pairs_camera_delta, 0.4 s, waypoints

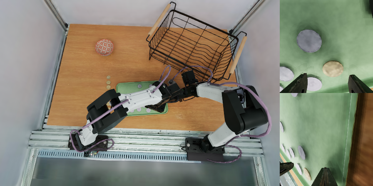R 139 33 842, -75 27 61, 66 19 73, 0. L 76 78 812, -4 32 95, 94 33 -7, 45. Camera 823, 1 -31 -95

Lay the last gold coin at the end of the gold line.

R: position x=+5 y=+3 z=+8 rotation rx=-0.1 ry=+2.9 rz=-0.4 | L: position x=+2 y=+2 z=+12 rotation rx=+0.4 ry=-0.1 rz=-2.0 grip=+1
